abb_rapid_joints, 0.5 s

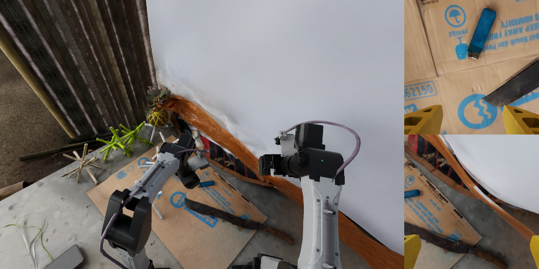R joints -13 77 99 -83 -5 -10, 278 -260 319, 49 -3 -87, -2 -100 2, 94. L joints -22 102 84 -59 10 35, 339 42 129, 13 -24 -96, -85 -52 1, 51. Camera -57 23 887, 64 -4 -77, -3 -100 3
T_ROB_R: MoveAbsJ [-12.7,76.7,98.6,-82.7,-4.6,-10.4], vmax, fine, tool0;
T_ROB_R: g_MoveTo 94.0;
T_ROB_L: MoveAbsJ [-22.2,102.0,83.5,-59.3,10.5,35.3], vmax, fine, tool0;
T_ROB_L: g_MoveTo 50.8;

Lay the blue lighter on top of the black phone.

T_ROB_L: MoveAbsJ [-27.3,113.9,90.2,-56.5,11.8,46.2], vmax, fine, tool0;
T_ROB_L: g_MoveTo 50.1;
